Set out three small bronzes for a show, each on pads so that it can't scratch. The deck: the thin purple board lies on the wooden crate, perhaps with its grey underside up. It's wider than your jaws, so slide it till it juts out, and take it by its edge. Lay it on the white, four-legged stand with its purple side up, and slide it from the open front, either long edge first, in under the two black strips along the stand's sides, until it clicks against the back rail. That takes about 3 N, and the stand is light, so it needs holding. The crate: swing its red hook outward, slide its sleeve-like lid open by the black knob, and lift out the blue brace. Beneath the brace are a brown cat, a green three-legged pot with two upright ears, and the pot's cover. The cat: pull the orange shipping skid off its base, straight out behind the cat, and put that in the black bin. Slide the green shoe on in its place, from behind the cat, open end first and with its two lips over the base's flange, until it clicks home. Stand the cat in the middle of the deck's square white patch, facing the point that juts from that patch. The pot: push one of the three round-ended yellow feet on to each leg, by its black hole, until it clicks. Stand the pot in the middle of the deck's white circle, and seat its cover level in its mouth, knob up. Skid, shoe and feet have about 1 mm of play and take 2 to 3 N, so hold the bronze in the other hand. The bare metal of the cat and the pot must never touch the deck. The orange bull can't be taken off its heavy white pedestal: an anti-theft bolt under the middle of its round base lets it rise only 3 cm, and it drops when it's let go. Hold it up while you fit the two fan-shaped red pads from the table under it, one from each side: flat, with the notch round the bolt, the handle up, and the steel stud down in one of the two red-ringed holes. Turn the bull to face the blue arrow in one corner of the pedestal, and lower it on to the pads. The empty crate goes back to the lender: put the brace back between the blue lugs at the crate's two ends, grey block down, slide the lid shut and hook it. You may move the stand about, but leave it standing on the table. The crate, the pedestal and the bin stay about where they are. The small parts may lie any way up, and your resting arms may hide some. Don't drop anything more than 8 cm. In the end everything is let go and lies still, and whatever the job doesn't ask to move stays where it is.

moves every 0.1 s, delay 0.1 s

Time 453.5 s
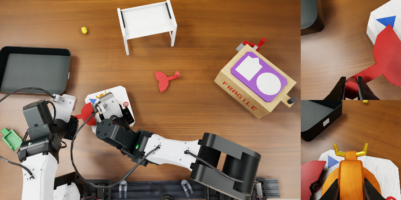C573 R464699305455549574586500552025 L433705296501584554597513478015

R506506497500474496490
R506505497500480497490
R506502497500479497490
R507500496500477498490
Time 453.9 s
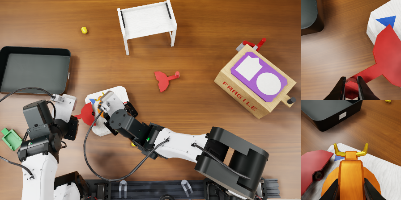C573 R464702305440552561571500570025 L433705296501584554597513478015

R502491497502474500490
R497481498504473503490
R497480498504480504490
R498479498504487504490
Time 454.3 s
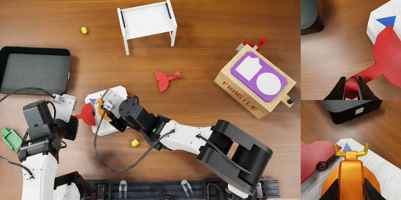C573 R464703305429554545553500585025 L433705296501584554597513478015

R498480498503493504490
R499480500503496504490
R499480500503496504490
R499480500503496504490
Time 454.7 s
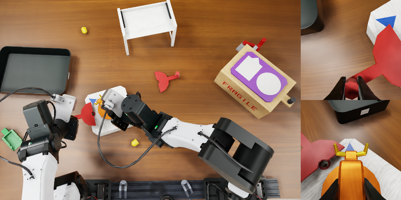C573 R464703305426553541549500587025 L433705296501584554597513478015

R499481500503497504490
R499485500502499503490
R499491500
R499495500
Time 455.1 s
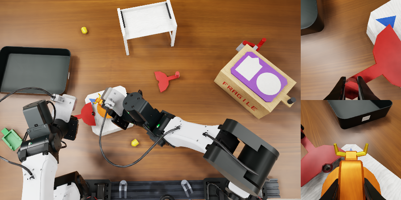C573 R464699305424551540547499589025 L433705296501584554597513478015

R499497500
R499497500
R499497500
R499497500
R499498500
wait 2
L501500501500499501490
R500499500 L503500501
L507499502501498502490
L509499503501496502490
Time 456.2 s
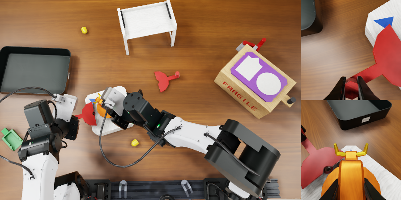C573 R464699305424551540547499589025 L435705297502584554597513477015

L511499503501495502490
L511500504500494501490
L512501504501494498490
L511502504501494495490
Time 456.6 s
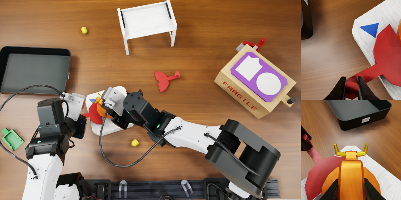C573 R464699305424551540547499589025 L440705298502584555596513476015

L507503502500495495490
L507504501500496494490
L509504502501498493490
L509504502501499494490
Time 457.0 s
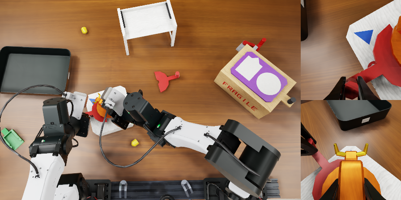C573 R464698305424550541547499589025 L443706299504583556598509480015

L510505501501500493490
L511505501501500493490
L510505500501500493490
L505501501501499496490
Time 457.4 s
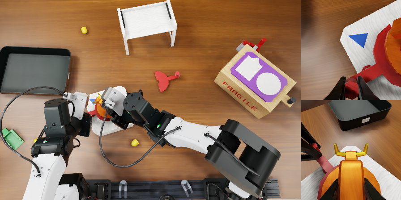C573 R464698305424550541547499589025 L445707300508581558598504481015

L501498501501498499490
L500497501
L500497501
L499497501
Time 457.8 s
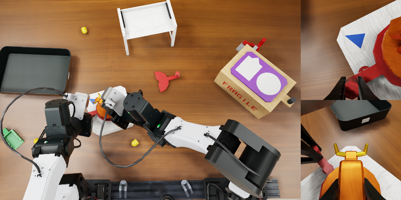C573 R464698305424550541547499589025 L446708300509581558598502481015

L499497501
L499497501
L499498501
L498499501
L498499501
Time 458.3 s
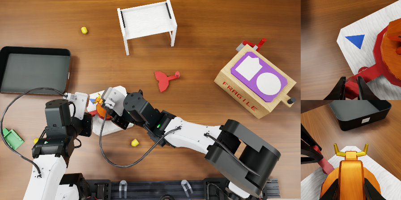C573 R464698305424550541547499589025 L446707300509581559598502482015

hold
hold
hold
hold
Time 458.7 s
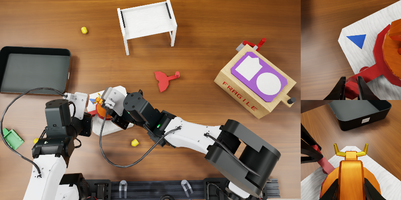C573 R464698305424550541547499589025 L445707300508581559598503482015

L501499500500501502490
L501499499499501505490
L502498499500501503490
L501497501
L501497501
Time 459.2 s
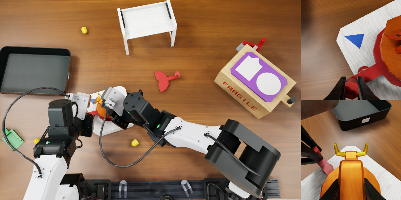C573 R464698305424550541547499589025 L446707300507581559598505481015

L501498501
L502500500500500499490
L503502500499501498490
L500503500499500498490
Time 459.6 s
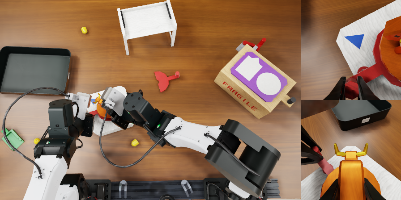C573 R464698305424550541547499589025 L446707300507581559598505481015

L498504500499499499490
L498506499
L499509498
L498511496
L497512495497500499490
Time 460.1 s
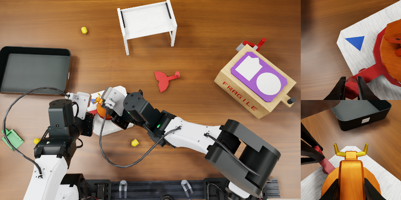C573 R464698305424550541547499589025 L446707301506580560598506482015

L497512494496500499490
L499512494496501499490
L502509495497502499490
L504507495498502499490
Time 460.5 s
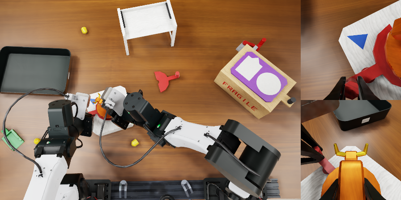C573 R464698305424550541547499589025 L445708300506580559598505483015

L504507495498502499490
L503507495498502499490
L502507495498502499490
L502507495498502499490
L502507495498502499490
L503507495497502499490
L502506496
L501504497
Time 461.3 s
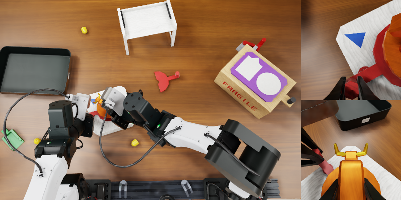C573 R464698305424550541547499589025 L446709300507581559598504482015

L501504497
L502504498
L502503498
L501502498
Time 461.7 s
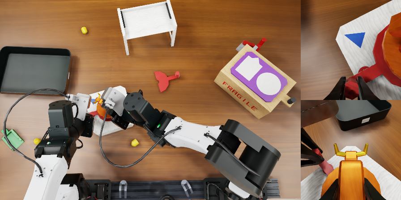C573 R464698305424550541547499589025 L446709300507581559598505481015

L501501498
L501501499
L501501499500500500514
L501501499500500500513
L500501499500500500509
L499496503
L499495504
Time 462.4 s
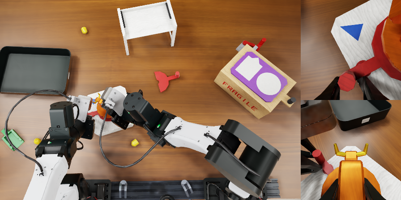C573 R464698305424550541547499589025 L446711298508583556598503480026

L499495504
L497487504503499501500
L496480505505499501500
L496473500505499501500
L495467497505499501500
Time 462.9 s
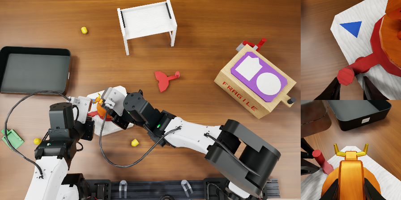C573 R464698305424550541547499589025 L447710297508583555598503480026

L495471498505499501500
L496477501504499500500
L498483500
L499484499
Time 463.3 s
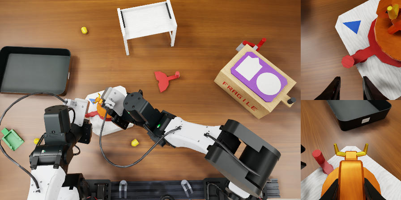C573 R464698305424550541547499589025 L446705294508583556598504481026

L499484499503500500500
L498484501
L498486504503500500500
L498487506503499500500
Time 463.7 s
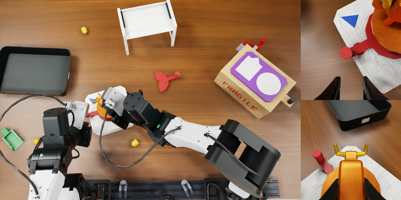C573 R464698305424550541547499589025 L446704291508583555598504480026

L498487506503499500500
L498488506503499500500
L498488506503499500500
L498491505
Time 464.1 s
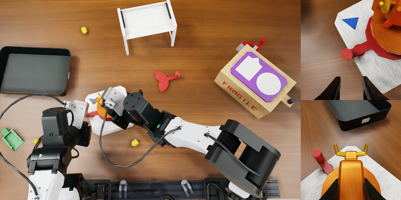C573 R464698305424550541547499589025 L446702292508583556598504480026

L499495502
L500498501
hold
hold
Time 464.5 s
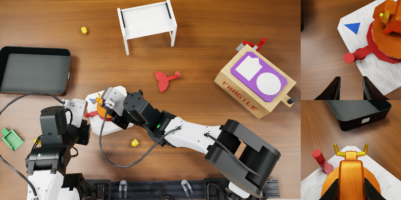C573 R464698305424550541547499589025 L445701293508582557598504481026

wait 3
R501508499
R502516499499500498490
R502521499499500497490
R501526499498500497490
R502530499498499496490
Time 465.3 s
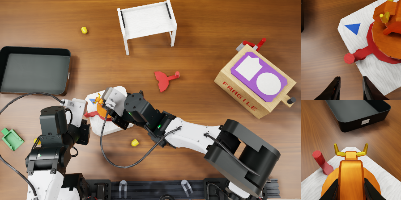C573 R464699305423549541547499588025 L445701293508582557598504481026

R502531499498499496490
R501529498498499496490
R501528498498500496490
R502523499499500496490
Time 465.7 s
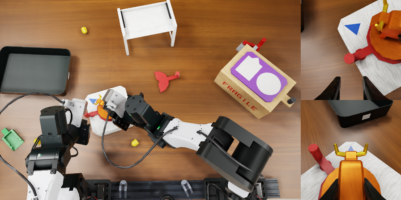C573 R464703305423549541547499588024 L445701293508582557598504481026

R501515500499500497490
R499509501500500498490
R499509501
R499510501
R499510501
R499510501
R500510501
R500510502
R500510501
R499510501
R499510501499500498524
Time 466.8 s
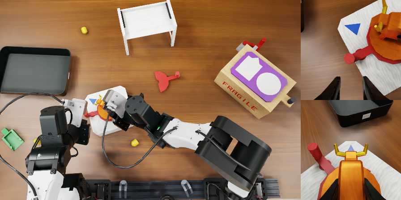C573 R464703305423548541547499588024 L445701293508582557598504481026

R500510502500500498524
R501513501499500497515
R502516499498500496500
R502515499498500496500
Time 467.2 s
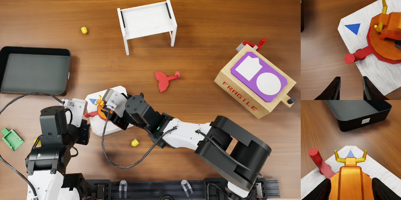C573 R463702305422546542547499588047 L445701293508582557598504481026

R502511499498500497500
R508502497
R513495495
R520486489
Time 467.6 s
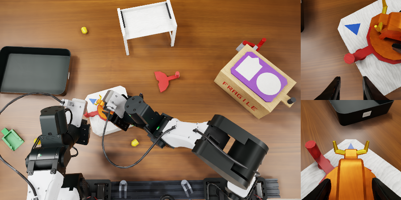C573 R464705305423549541546499589047 L445701293508582557598504481026

R527478483500499502500
R528474484501499503500
R528477486
R521487490
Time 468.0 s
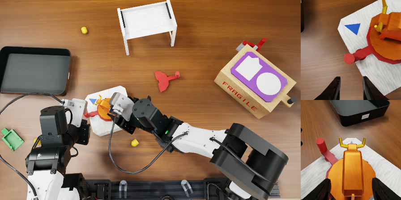C573 R470699301423548542547499588047 L445701293508582557598504481026

R514494493
R509500495
R509504495
R508503495
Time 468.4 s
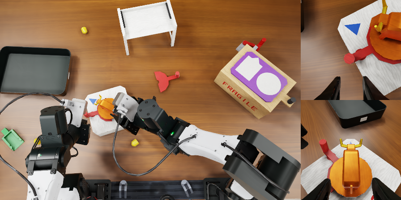C573 R472696301422547542547498588047 L445701293508582557598504481026

R508503495
R506500496
R503498498
R502499499
